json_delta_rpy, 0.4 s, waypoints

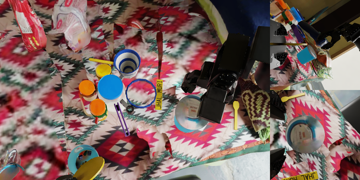R 346 -244 173, 0 0 -100, 56 83 0, 62. L 190 177 124, 42 -91 0, -76 -35 -54, 5. Camera 158 6 865, 34 -8 -94, -23 -97 0

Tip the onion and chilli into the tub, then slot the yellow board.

{"right": {"rotation": {"roll": 0.0, "pitch": 0.0, "yaw": -0.1}}, "left": {"position": {"x": 10.6, "y": 3.9, "z": 5.7}, "rotation": {"roll": -4.1, "pitch": 9.0, "yaw": -0.6}, "grip": 0.00}}
